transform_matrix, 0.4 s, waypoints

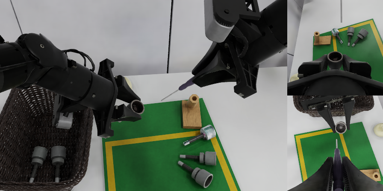R 330 -145 287, 25 58 -78, 96 -24 14, 10. L 385 -40 167, 18 -67 -72, -95 9 -31, 30. Camera 5 -9 583, 70 -10 -71, -14 -99 0
right matrix: 0.104 0.962 0.252 0.330 0.783 -0.236 0.576 -0.145 0.613 0.137 -0.778 0.287; gripper: 0.010
left matrix: -0.274 -0.945 0.176 0.385 -0.734 0.088 -0.673 -0.040 0.621 -0.314 -0.718 0.167; gripper: 0.030

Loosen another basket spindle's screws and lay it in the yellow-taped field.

right matrix: -0.023 0.923 0.384 0.317 0.583 -0.300 0.755 -0.183 0.812 0.242 -0.531 0.324; gripper: 0.000
left matrix: -0.563 -0.822 0.090 0.371 -0.698 0.414 -0.584 -0.061 0.443 -0.391 -0.807 0.136; gripper: 0.000
